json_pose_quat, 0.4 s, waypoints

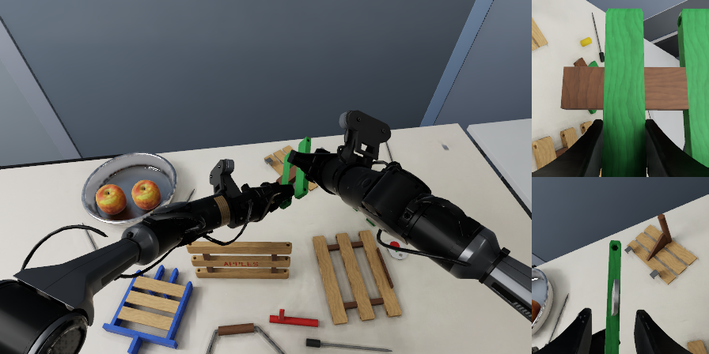R 405 -127 293, 81 19 -56, -11 -88 -46, 28. L 418 -70 198, 46 -84 -28, -26 -43 86, 29. Camera 0 7 746, 65 -7 -76, -10 -99 0
{"right": {"position": [0.405, -0.127, 0.293], "rotation": [0.188, -0.869, 0.156, -0.429], "gripper": 0.028}, "left": {"position": [0.418, -0.070, 0.198], "rotation": [0.534, 0.799, 0.021, 0.277], "gripper": 0.029}}

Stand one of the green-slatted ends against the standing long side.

{"right": {"position": [0.421, -0.124, 0.287], "rotation": [0.197, -0.864, 0.158, -0.436], "gripper": 0.027}, "left": {"rotation": [0.533, 0.799, 0.022, 0.276], "gripper": 0.016}}
